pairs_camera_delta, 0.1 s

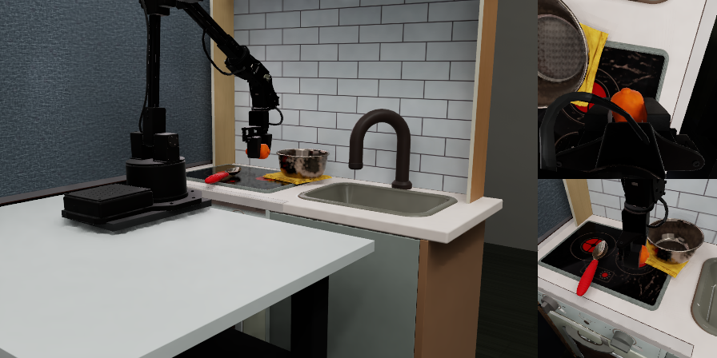R -20 -59 1207, 3 98 20, -48 19 -85, 30. Camera 247, 0 -98 -19

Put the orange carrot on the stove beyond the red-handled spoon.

position x=-15 y=-8 z=+58 rotation rx=-0.6 ry=-8.2 rz=-0.8 grip=-11
